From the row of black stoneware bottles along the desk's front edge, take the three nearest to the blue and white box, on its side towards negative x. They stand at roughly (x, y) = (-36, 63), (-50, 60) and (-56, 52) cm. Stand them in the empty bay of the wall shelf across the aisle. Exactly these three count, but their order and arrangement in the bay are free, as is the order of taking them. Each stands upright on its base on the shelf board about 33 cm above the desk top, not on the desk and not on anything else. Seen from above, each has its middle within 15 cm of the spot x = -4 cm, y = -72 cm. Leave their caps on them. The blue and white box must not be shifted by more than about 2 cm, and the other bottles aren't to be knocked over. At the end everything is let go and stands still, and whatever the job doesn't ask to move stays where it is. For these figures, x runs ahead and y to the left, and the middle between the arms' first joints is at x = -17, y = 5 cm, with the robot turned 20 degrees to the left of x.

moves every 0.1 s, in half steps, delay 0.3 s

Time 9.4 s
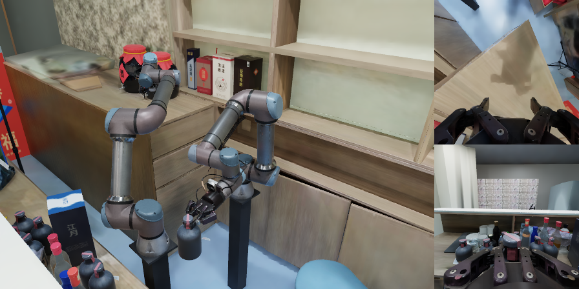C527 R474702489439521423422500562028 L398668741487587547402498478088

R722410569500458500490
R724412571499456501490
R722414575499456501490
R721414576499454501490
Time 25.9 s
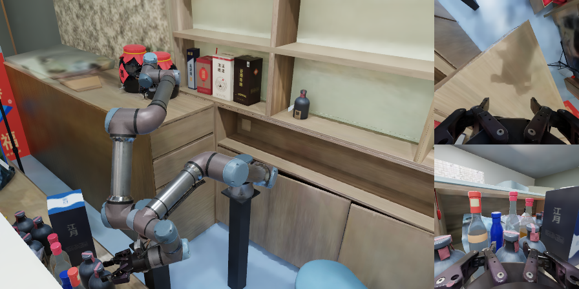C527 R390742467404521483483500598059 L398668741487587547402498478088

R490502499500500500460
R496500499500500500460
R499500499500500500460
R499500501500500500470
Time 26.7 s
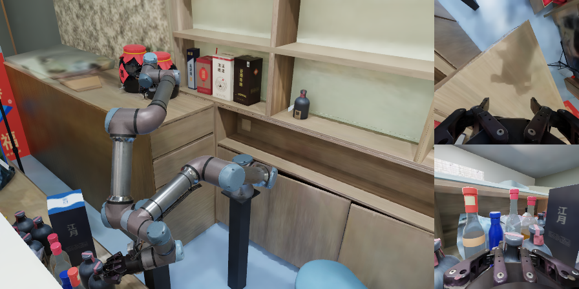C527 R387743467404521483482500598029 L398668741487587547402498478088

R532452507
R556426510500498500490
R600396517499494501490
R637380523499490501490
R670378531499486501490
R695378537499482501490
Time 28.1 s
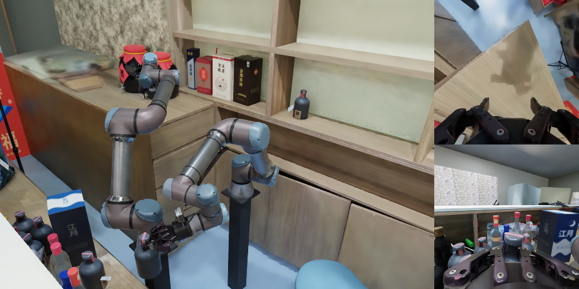C527 R437713477409522464463499593029 L398668741487587547402498478088

R732408562497448500490
R733410563497446500490
R730412566497444500490
R731414569497442500490
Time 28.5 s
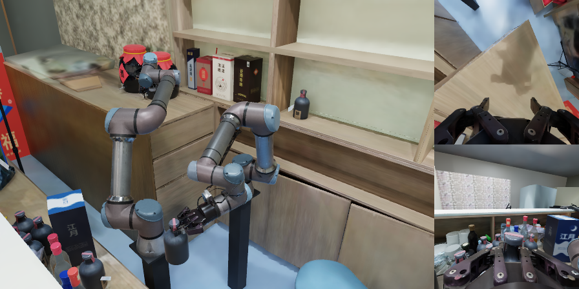C527 R461704483416522450449499586029 L398668741487587547402498478088

R731414572499440501490
R731416574500440500490
R731416580500438500490
R730418584500436500490
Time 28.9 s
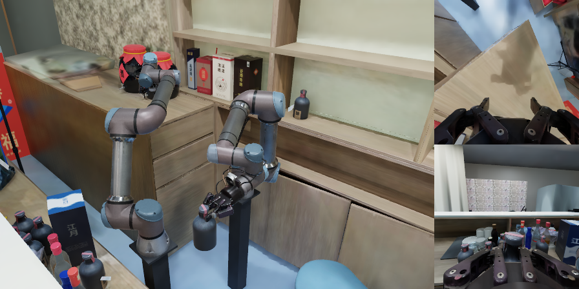C527 R489693490430521432431500572029 L398668741487587547402498478088

R729420589497436500490
R728420593497434500490
R725422599497434500490
R724424603497434500490
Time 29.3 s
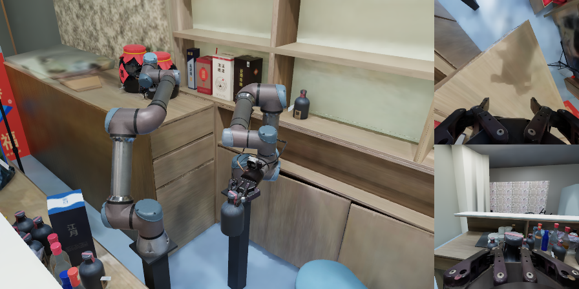C527 R516684499449522417415500552029 L398668741487587547402498478088

R720426611499434499490
R719428615500434500490
R717430623500434500490
R714432629500434500490
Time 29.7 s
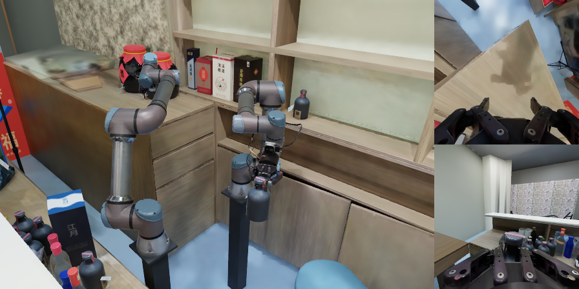C527 R547674511477521405403500524029 L398668741487587547402498478088

R710432637497434500490
R707432644497432500490
R701436650497432500490
R697438657499432499490
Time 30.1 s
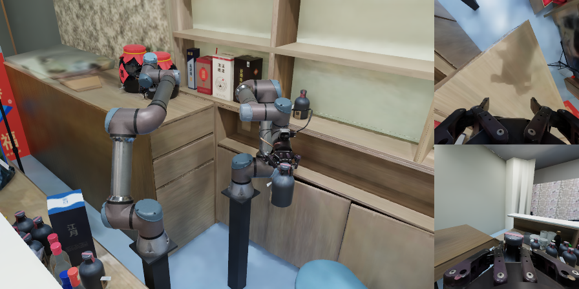C527 R572667526503522403400500497029 L398668741487587547402498478088

R691442665499432499490
R687446672499434499490
R680448679499434499490
R674452687499434499490
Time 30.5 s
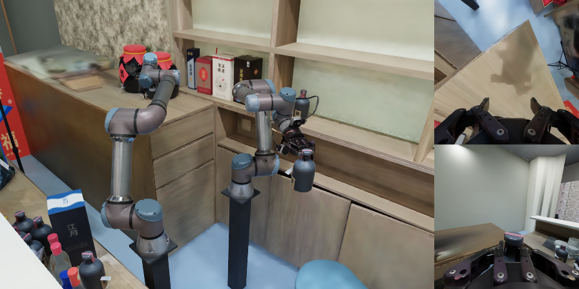C527 R594661541527522406404500472029 L398668741487587547402498478088

R664456695499432499490
R659460700499432499490
R648464710499432499490
R640468716499434499490
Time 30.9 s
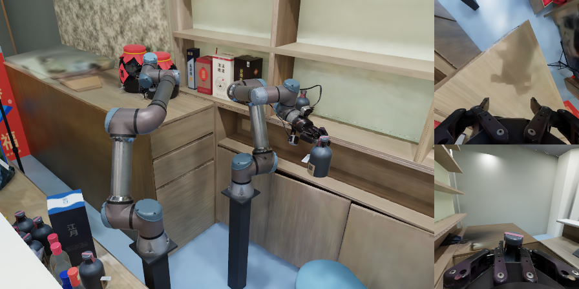C527 R616655561552522417415500447029 L398668741487587547402498478088

R629472722499434499490
R619476727499434499490
R608482733499434499490
R599484738499432499490
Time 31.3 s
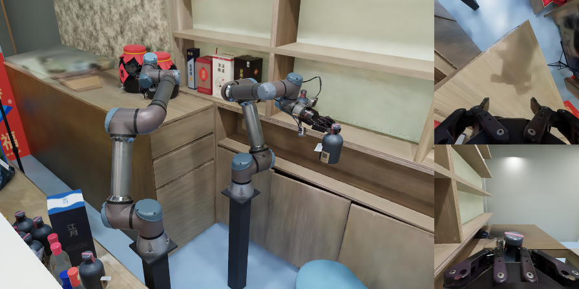C527 R634652585573522435433501426030 L398668741487587547402498478088

R585488744499432499490
R574492748499432499490
R560494752499432499490
R547496754499432499490
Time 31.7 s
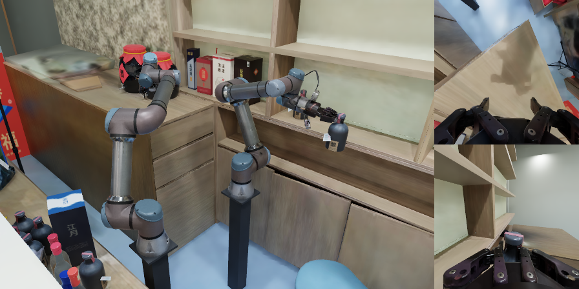C527 R648650612588522457456501410030 L398668741487587547402498478088

R532498756499430499490
R518500757499428499490
R503502755499428499490
R490504751500428497490
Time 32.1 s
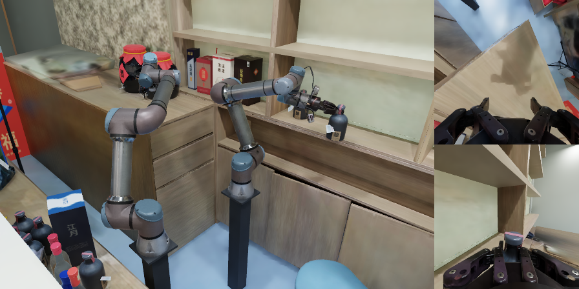C527 R656650642596522483482500402030 L398668741487587547402498478088

R478508738500432497490
R470510723500436497490
R465514702501442499490
R462518681500448500490
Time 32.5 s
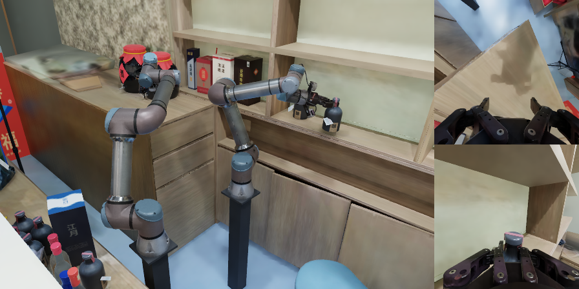C527 R658651672597522512512500401030 L398668741487587547402498478088

R464522655500456500490
R465526635500464500490
R469532607499472499490
R476536584500480497490
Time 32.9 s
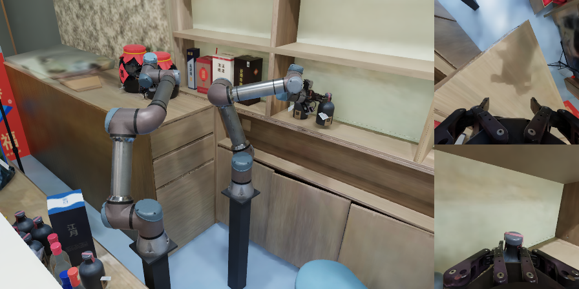C527 R655653697591521535536500407030 L398668741487587547402498478088

R482534556500486497490
R489530536501492499490
R493520520
R495510512
